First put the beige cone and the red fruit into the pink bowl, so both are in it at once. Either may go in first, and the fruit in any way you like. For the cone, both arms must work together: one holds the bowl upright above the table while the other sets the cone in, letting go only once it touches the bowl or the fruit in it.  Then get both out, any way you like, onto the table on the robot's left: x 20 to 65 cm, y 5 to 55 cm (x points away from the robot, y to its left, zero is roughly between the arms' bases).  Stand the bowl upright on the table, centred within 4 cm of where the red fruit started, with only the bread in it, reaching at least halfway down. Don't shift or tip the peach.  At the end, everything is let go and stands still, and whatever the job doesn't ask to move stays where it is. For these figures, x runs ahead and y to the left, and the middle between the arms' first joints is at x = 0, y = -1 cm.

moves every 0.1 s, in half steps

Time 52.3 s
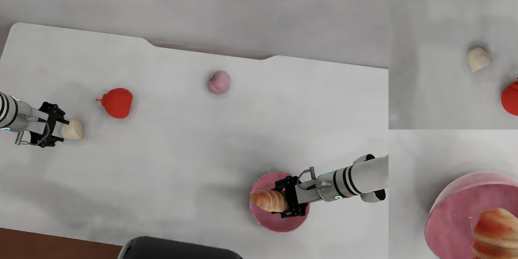C571 R547739285443582493513500401041e590670239 L428707317521597513525482595032e385643264

R500534500
R500542498
R500546498
R500544498
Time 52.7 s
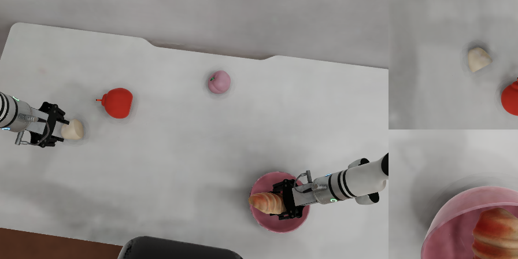C571 R547748285443582493513500401041e588672240 L428707317521597513525482595032e385643264

R498536500
R498526500
R500518500
R500512500
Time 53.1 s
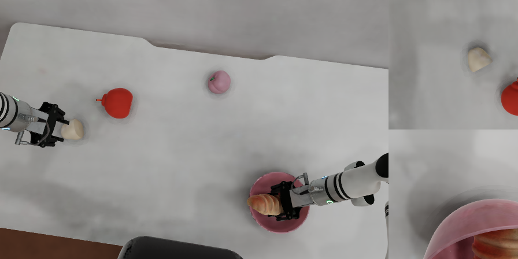C571 R547753285443582493513500401041e586672241 L428707317521597513525482595032e385643264

R500508500
hold
hold
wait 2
R500500500500500500517
